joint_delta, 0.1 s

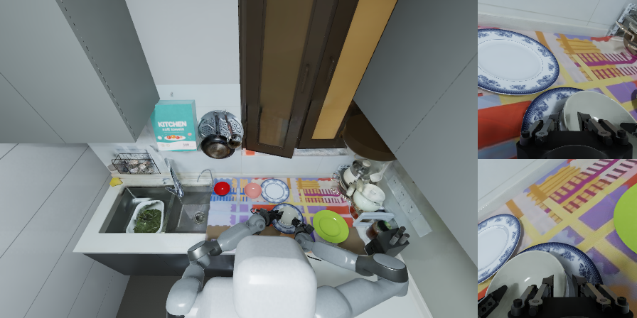R joints 4 21 -75 112 121 30 43, 530 -325 48, 74 -13 -66, -47 -80 -37, 29. L joints 20 -83 36 -71 -71 22 -22, 584 -226 49, 58 -61 -53, -47 -79 39, 29. Camera -54 16 1272, 68 4 -74, 3 -100 -2

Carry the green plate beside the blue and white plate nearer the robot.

R483500522501493496506501 L496502502502501496494501
